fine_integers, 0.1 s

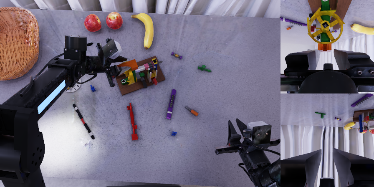R 258 -288 190, 91 9 -41, -10 99 1, 21. L 491 39 147, 27 -83 -49, 95 32 -3, 33. Camera 156 -5 766, 34 -1 -94, -3 -100 0
25766,-28753,19030,-976,19881,705,2112,49061,3873,14748,12572,17816,-7650,3350

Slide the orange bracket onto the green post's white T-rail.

25762,-28754,19013,-966,19888,719,2022,48731,3952,14765,12610,17803,-7825,3317
